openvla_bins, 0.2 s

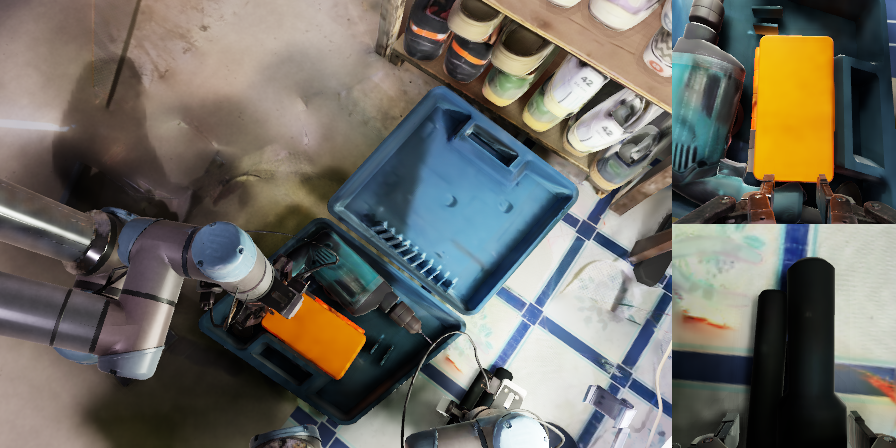R 258 389 1048, 0 27 96, 84 52 -14, 87. L -115 140 998, 12 35 93, -57 79 -22, 37. Camera 1129, 0 -28 -96

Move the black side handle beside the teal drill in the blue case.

128 128 128 128 128 128 255 128 128 128 128 128 128 108
